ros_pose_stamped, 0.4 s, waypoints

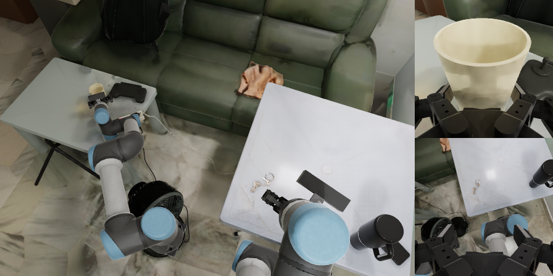R 44 -117 945, 37 0 -93, -27 -96 -11, 85. L 647 990 58, 65 56 -52, 65 -76 -1, 79. Camera -197 -6 1645, 45 16 -88, 34 -94 0
right_pose: {position: {x: 0.0440, y: -0.1165, z: 0.9450}, orientation: {x: -0.971, y: 0.146, z: -0.188, w: 0.028}}
right_gripper: {position: 0.0849}
left_pose: {position: {x: 0.6472, y: 0.9905, z: 0.0583}, orientation: {x: -0.817, y: -0.302, z: -0.460, w: 0.174}}
left_gripper: {position: 0.0794}

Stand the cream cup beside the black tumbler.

right_pose: {position: {x: 0.0438, y: -0.1166, z: 0.9452}, orientation: {x: -0.971, y: 0.146, z: -0.188, w: 0.028}}
left_pose: {position: {x: 0.6165, y: 1.0179, z: 0.1592}, orientation: {x: -0.817, y: -0.302, z: -0.460, w: 0.174}}
left_gripper: {position: 0.0486}
